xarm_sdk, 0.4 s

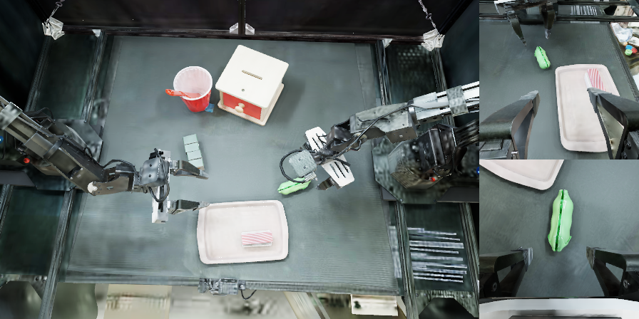R -43 -196 59, -15 26 -95, 87 49 0, 65. L -120 62 155, 5 -93 -36, -100 -7 4, 54. Camera -311 -21 878, 34 1 -94, 4 -100 0
right.set_servo_cartesian([-43.0, -196.1, 59.1, -179.9, -17.6, 119.5])
right.set_gripper_position(850)
left.set_servo_cartesian([-120.3, 62.1, 155.0, 173.6, -69.0, -80.2])
left.set_gripper_position(712)

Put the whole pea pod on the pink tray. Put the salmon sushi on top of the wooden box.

right.set_servo_cartesian([-43.4, -196.2, 58.6, -179.5, -17.6, 119.1])
left.set_servo_cartesian([-165.9, 20.6, 128.1, 174.7, -63.2, -80.5])
left.set_gripper_position(699)
